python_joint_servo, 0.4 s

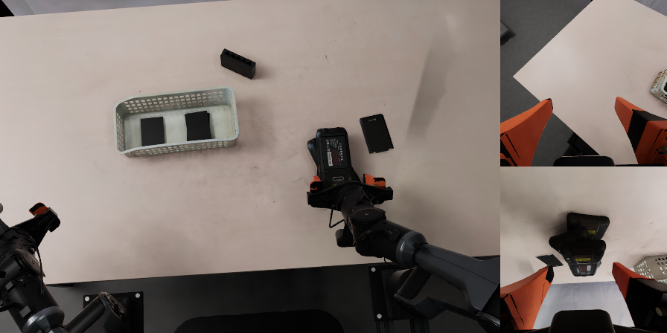R joints 46 75 -21 -59 28 -83, 225 -195 88, 59 -1 -81, 4 100 2, 96. L joints 35 51 -29 0 40 2, 176 433 170, 46 35 -82, 61 -80 0, 100. Camera 2 17 1105, 26 -3 -96, -10 -99 0
right.servo_j([0.808, 1.316, -0.360, -1.028, 0.492, -1.444])
right.gripper.move(0.096)
left.servo_j([0.618, 0.895, -0.504, -0.001, 0.695, 0.027])
left.gripper.move(0.100)

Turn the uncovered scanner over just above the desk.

right.servo_j([0.819, 1.450, -0.314, -1.360, 0.437, -1.074])
right.gripper.move(0.095)
